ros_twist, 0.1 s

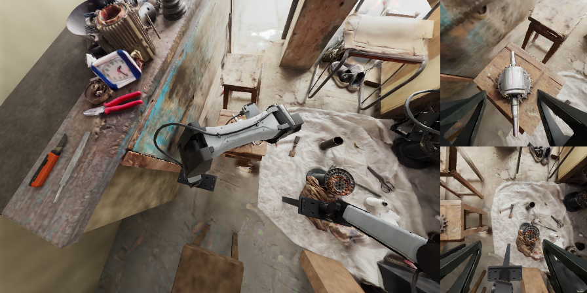R 276 -358 313, 46 -1 -89, 1 -100 1, 98. L 279 105 167, 46 46 -76, 66 -75 -5, 81. Camera 19 104 683, 26 17 -95, 23 -97 -11

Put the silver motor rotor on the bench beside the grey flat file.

right_twist: {linear: {x: 0.000, y: 0.000, z: 0.000}, angular: {x: 0.00, y: 0.00, z: 0.00}}
right_gripper: {position: 0.098}
left_twist: {linear: {x: -0.008, y: -0.026, z: -0.016}, angular: {x: 0.03, y: -0.12, z: 0.03}}
left_gripper: {position: 0.080}
